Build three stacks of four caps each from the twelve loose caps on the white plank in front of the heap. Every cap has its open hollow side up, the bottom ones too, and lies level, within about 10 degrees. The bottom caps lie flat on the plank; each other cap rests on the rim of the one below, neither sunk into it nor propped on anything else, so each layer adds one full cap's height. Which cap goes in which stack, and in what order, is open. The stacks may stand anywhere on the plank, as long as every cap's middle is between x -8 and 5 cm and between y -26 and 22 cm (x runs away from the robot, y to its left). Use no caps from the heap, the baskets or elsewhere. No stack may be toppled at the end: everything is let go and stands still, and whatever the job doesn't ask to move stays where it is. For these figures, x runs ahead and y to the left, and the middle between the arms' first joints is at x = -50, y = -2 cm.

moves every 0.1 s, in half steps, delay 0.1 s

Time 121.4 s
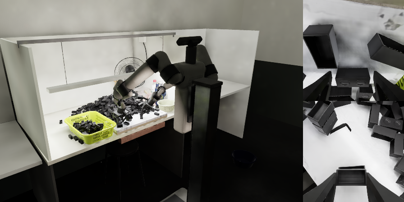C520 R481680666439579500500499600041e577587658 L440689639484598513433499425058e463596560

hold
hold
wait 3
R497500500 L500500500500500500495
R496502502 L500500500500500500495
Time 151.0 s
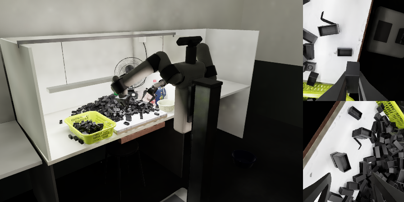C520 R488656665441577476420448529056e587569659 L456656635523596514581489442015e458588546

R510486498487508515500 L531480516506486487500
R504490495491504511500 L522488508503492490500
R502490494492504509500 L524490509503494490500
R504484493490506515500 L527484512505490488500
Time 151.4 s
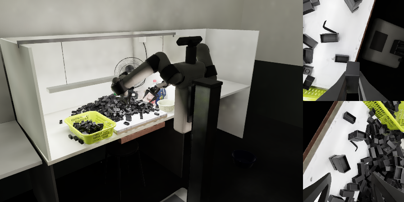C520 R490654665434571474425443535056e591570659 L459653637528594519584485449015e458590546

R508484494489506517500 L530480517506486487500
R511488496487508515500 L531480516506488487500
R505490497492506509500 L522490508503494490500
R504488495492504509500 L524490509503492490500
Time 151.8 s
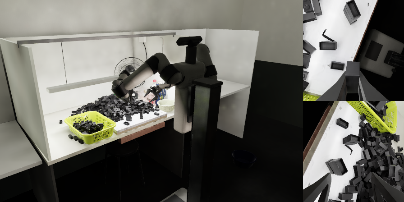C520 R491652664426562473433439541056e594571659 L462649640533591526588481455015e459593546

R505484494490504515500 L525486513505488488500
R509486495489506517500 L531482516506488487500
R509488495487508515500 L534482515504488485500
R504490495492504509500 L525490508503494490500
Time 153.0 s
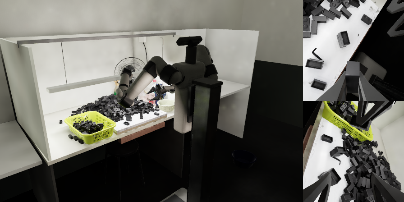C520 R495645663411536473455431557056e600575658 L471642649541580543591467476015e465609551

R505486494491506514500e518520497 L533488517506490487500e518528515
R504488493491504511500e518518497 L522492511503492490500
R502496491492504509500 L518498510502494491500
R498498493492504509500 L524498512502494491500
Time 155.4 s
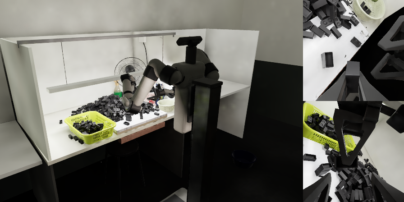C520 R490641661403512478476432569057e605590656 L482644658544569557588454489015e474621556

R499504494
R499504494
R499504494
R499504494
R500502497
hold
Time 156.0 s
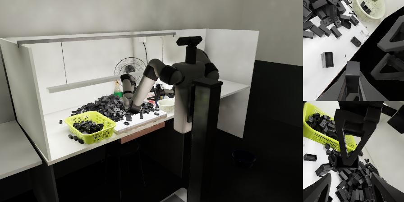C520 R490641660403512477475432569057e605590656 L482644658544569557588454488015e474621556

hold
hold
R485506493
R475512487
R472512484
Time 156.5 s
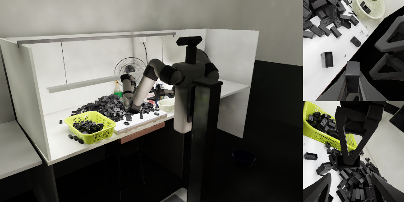C520 R489642660404513477475432569057e605591656 L482644658544569557588454488015e474621556

R482506490
R487508500
R486508501e498520496
R484504500e498522496
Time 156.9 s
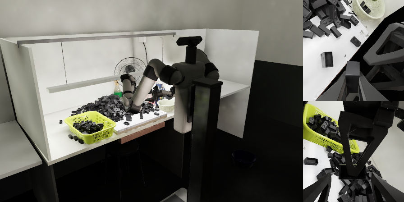C520 R485643657404513477474432569057e603594656 L482644658544569557588454488015e474621556

R488504498
R488500493
R487500497
R487502500
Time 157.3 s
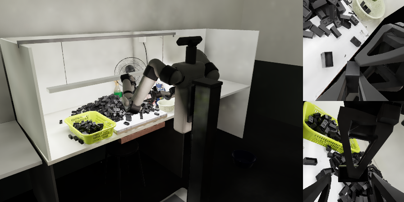C520 R483644657404513477474432569057e602597656 L482644658544569557588454488015e474621556

R489500501
R493500502
R498502506
R501502506
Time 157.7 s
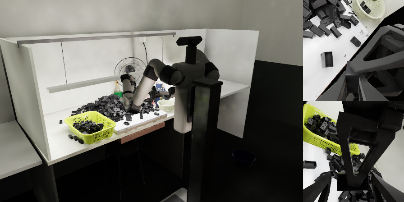C520 R481643656404513476474432569057e601597656 L482644658544569557588454488015e474621556

R501502506
R501502506
R501502506
R501502506
R501502506
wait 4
R498500499500500500495
R498500499500500500495
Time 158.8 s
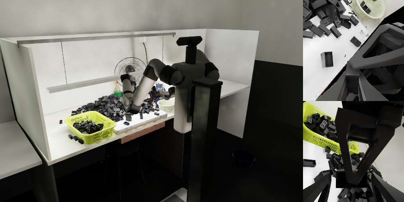C520 R481644656404513477474432569056e601597656 L482644658544569557588454488015e474621556

R498500499500500500490
R500500500500500500490
R500500500500500500490
R500500500500500500490
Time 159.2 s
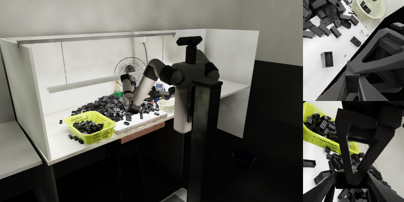C520 R481643656404513477474432569043e601597656 L482644658544569557588454488015e474621556

R500500500500500500490
R500500500500500500495
R512498502500500500495 L500498500500500500522
R522496505500500500495 L500498500500500500522
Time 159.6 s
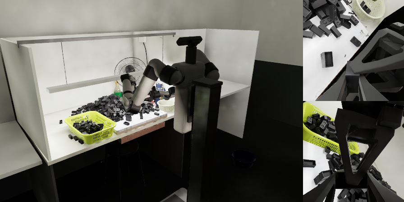C520 R481643656404513477474432569042e601597656 L482644658544569557588454488019e474621556

R529494506500500500505 L500498500500500500513
R522494505 L500500500e481476492
R505496497498496493500 L494490492e473468485
R497502495497492482500 L480484483
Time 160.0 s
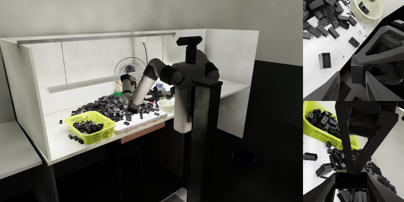C520 R485645659404516478473432568042e603595656 L483643658545569557587453487036e472619555

R493502496499492476500 L478480482
R485498503501496480500 L483482480501506506500e468456473
R481502497498496483500 L484484476504514508500e457436461
R478506492498494483500 L481484473505516509500
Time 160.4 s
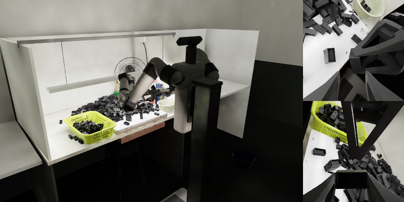C520 R484647659409530473460437566042e602591657 L480641655545570556588455486036e467613551

R475506490498494483500 L479488472505516512500
R484502494499496489500 L496492483505512507500
R487504497499498489500 L491496482505510507500
R484510497498498483500 L492498478505514507500e485460472
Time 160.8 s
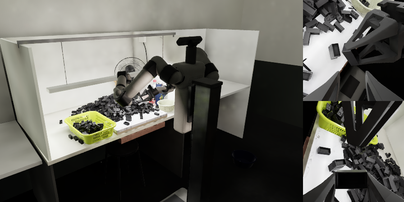C520 R480648657413540470451441565042e598590658 L476639650545571554589461477036e462604544

R477508494498496483500 L487500471504516511500e483454467
R475504492500494484500 L482496472505516512500
R484504494499496489500 L493496481504512508500
R485504496499498489500 L497502479502514507500
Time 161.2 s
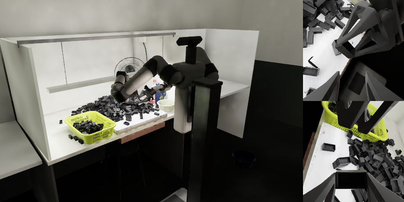C520 R476650657419550468443447563042e594589659 L473639646545572553589467468036e460597538

R483510496498498483500 L496502476505518507500
R478508495498496483500 L487502471504516508500
R476504491498494483500 L487504471504516508500
R484502494499496489500 L498502480503512505500
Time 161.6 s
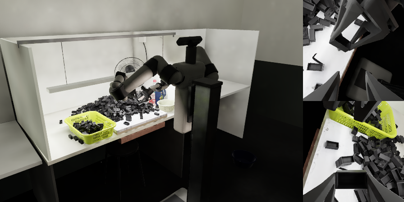C520 R473653656427559466435454561042e590589659 L470640642546573551587473459036e459592534

R483502496499496489500 L498504477502512507500
R483508496499496486500 L495506475504516508500
R477508494498496483500 L493512468504518508500
R475506492498496483500 L493512468504518508500
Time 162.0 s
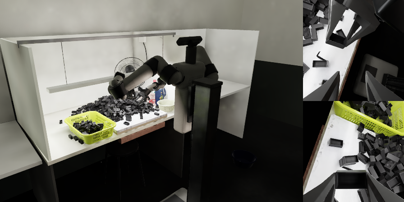C520 R470656656435566464429462559042e584589660 L468640638546574549585480451036e459589530

R481500495499498489500 L501508477501514506500
R483500496501498490500 L501510477501512506500
R481506497499496486500 L500510474503516505500
R477508496500494484500 L493512468504518508500
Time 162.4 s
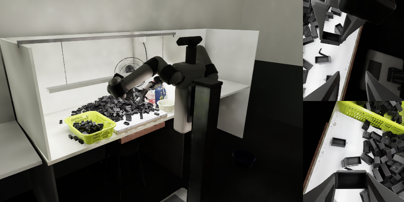C520 R467658655443573462424470557042e578589659 L466641634546575547581486443036e459586526

R475504495500494484500 L490512468502518510500
R481500497502496488500 L496508476501512506500
R483502499503498490500 L498506477502512504500
R483510499502496486500 L496508476504516508500
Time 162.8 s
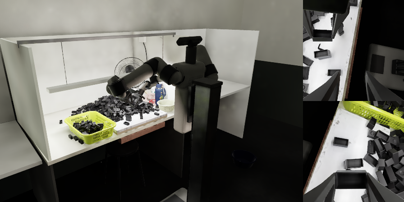C520 R464660654452578461419478554042e570589658 L464643629547576545576491436036e459583522

R481512497501494483500 L490510471504518511500
R478508495501494483500 L490510471504518508500
R481502495501496490500 L494506479501512506500
R485504496502498491500 L492508478502512507500
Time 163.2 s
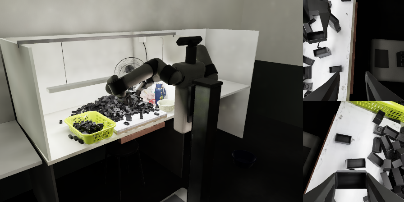C520 R461663654463584459415488552042e562589655 L462645625547577543569498428036e460580519

R490514499502496486500 L491510474504516508500
R489518501501496483500 L486514467502516510500
R484512494500494484500 L483516467501514511500
R486504491501494490500 L486512476499510507500
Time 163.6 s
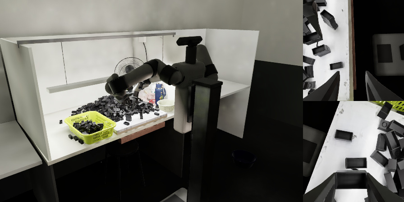C520 R460668655474588460414497550042e555589652 L460646620547578542562505422036e461578517

R491506495 L488510480499510507500
R496510499 L489510478501512508500
R499514502 L486510476501512508500
R498514499 L486512476501512506500
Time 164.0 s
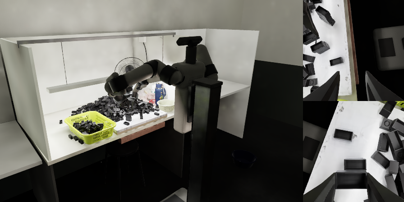C520 R459669655478589460413500549042e550589650 L459648617546579540556509418036e461577516

R497514497 L489510478501510506500
R495510496 L491510480499510507500
R495508496 L492508485501508506500
R496504499 L490508487499506504500
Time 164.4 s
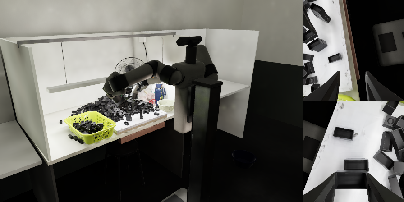C520 R459672654478589460413501549042e550591649 L457649614546580539550513415036e461575515

R496498499 L492508485499506504500
R496496499 L492506485501508506500
R496498499 L490506487501506506500
R497498500 L492508488499506504500
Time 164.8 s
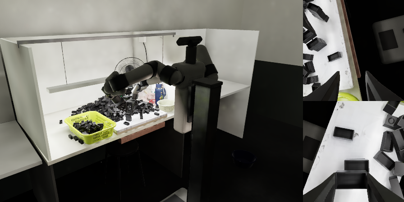C520 R459673654478589460413501549042e549591649 L456650612545580538547515413036e462575515

R496496499 L492508488499506504500
R496496499 L493506489499506504500
R496498499 L493506489499506504500
R496498499 L492506488499506504500
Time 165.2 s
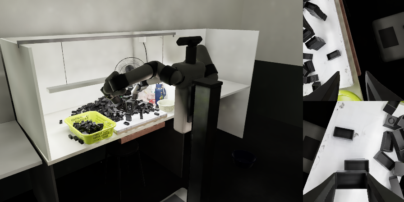C520 R459673654478589460413501549042e549591649 L455650611545581538544517412036e462575514

R496496499 L492508485499506504500
R496496499 L493508486499506504500
R496498499 L492506488499504504500
L492506488501504506500
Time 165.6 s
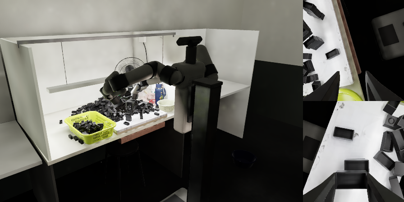C520 R459673654478589460413501549042e549591649 L455651609545581537541518410036e462575514

R496498499 L493506489501504506500
R496496499 L492504494
R496496499 L494502498
L494502498
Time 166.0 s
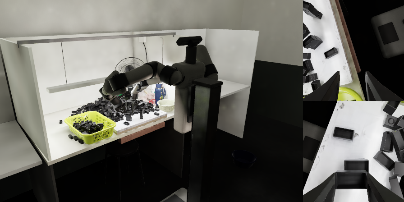C520 R459673654478589460413501549042e549591649 L454652608544582536539519410036e462574514

L494502498
L496502499
L496502499
L496502499
L497502497
L496502499
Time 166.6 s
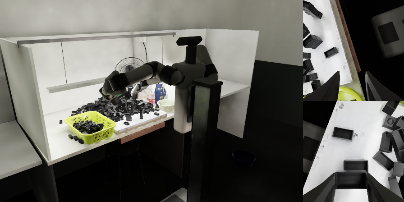C520 R459673654478589460413500549042e549591649 L454652608544582536539519410036e462574514

hold
hold
R494502495
R488504493
R485502493
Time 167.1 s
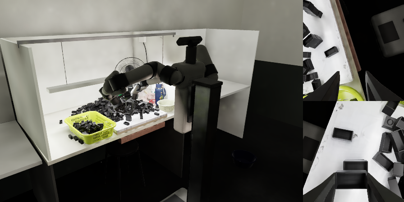C520 R458673654477589460413500549042e549591649 L454652608544582536539519410036e462574514

R489504494
R494506495
R498510496
R500512497
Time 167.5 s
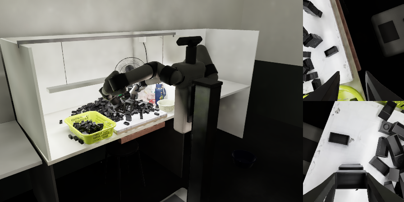C520 R456673653477589460413499549042e547591647 L453652608543582536539519410036e462574514

R502512501
R502508501
R503504500
hold
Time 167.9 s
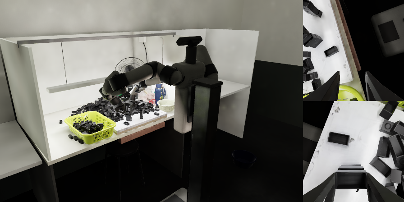C520 R456674653477589460413500549042e546592646 L453652608543582536539519410036e462574514

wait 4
R502506501
R500510503
R500512503
R500506500
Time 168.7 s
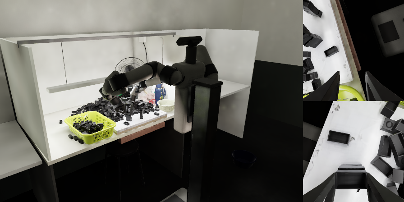C520 R456676653478589460413500549042e546592646 L453652608543582536539519410036e462574514

hold
R497498497
R498498499
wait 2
R499498502500500500528 L505496509505506504500
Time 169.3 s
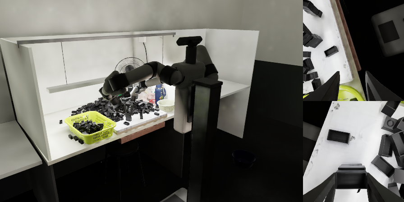C520 R456676653478589460413500549042e545593646 L453652608543582536539519410036e462574514

R499498502500500500528 L510492519511512506500
R498498499500498500518 L518488528515514504500
L520488532515512504500
L516492524512508502500
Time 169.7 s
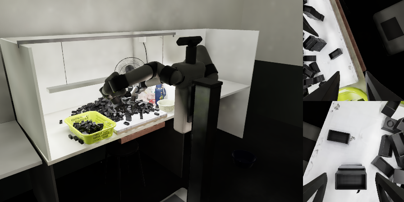C520 R456676653477589460413500549068e545593646 L454651610542582538531526409036e462576514

R502498504 L515490523513510503500
R503496505 L518488525515512504500
R503496505 L520486532516514506500
R505496504 L520486532516514506500
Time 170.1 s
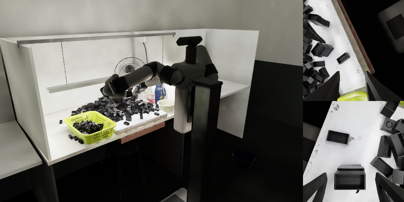C520 R456676653477589460413499548068e545593646 L456650614542581541524534409036e461579515

R504496501 L519490524512510502500
R503484500 L516490521512508502500
R503472500 L516488524513510503500
R501464498 L520486529515512504500
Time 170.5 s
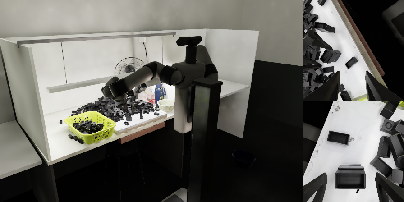C520 R456674653477588459412499548068e546592646 L458648618542579544516541410036e461582516

R503466503 L520488529515514504500
R505476504 L516488524513510503500
R514480502500504497500 L513490522510508503500
R521480499501504496500 L510490519510508503500
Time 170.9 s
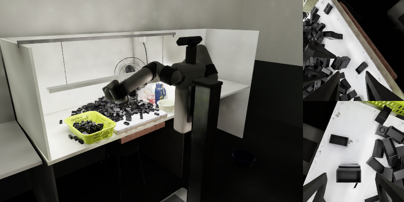C520 R456668653476588459412499548068e548589649 L461647623543577547508548413036e461586518

R523476506503506497500 L513490522512508502500
R521474509504508498500 L507490519510508503500
R523476506504506498500 L510490519510508503500
R522478505503504497500 L510490519510508503500
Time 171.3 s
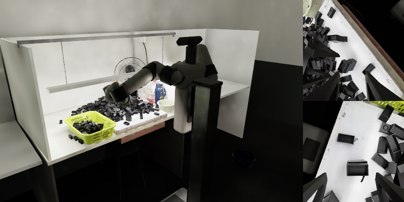C520 R460664652477589461414500551068e554586652 L463646626544576548501553415036e461590519

R520478507503506497500 L510488519510508503500
R522482511503506497500 L509488520510508503500
R524488515503506497500 L509488520510508503500
R527494520503506497500 L509486520512506502500
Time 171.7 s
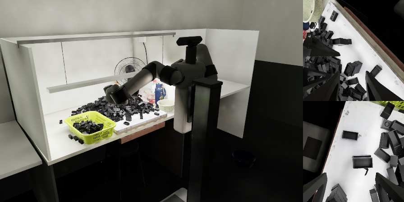C520 R464660654477590463415500553068e558583655 L465645629545574550495558418036e461593520

R529494519503506497500 L509486520512506502500
R527492517503506497500 L510488519510508503500
R526492519501506498500 L510490519510508503500
R526492519501506498500 L509486520510508503500
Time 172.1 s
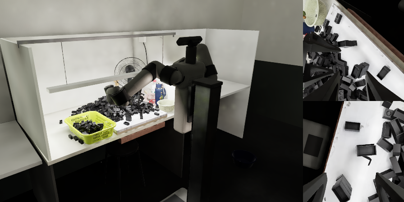C520 R468659657477591465417500556068e563581657 L466644631545572552490562422036e462595522

R521496512 L507488516509506502500
R518498513503504497500 L507488516509506502500
R520500517503506497500 L507488516510506503500
R525500520503506497500 L509486520510508503500
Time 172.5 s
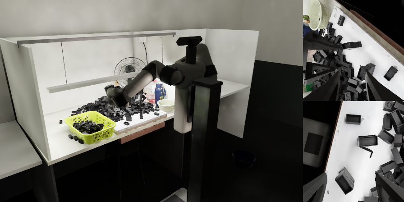C520 R472659660477592467419500558068e566580658 L467643634546571553485565426036e462598524

R526502522503506497500 L510486519510508503500
R525500520503506497500 L510488519510508503500
R523500519501506498500 L510488519510508503500
R525500520501506498500 L509486520510508503500
